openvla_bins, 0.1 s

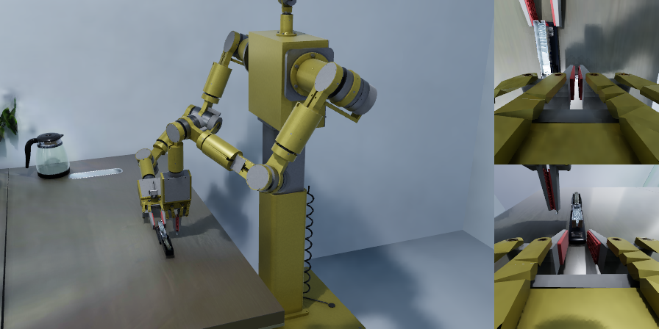R -302 201 1942, 27 68 -68, -96 10 -28, 28. L -231 202 1867, -5 86 51, 96 -10 27, 4. Base. Camera 872, 0 -94 -34

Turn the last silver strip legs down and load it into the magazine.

128 128 128 128 128 128 51 128 129 128 128 128 128 0 128 128 128
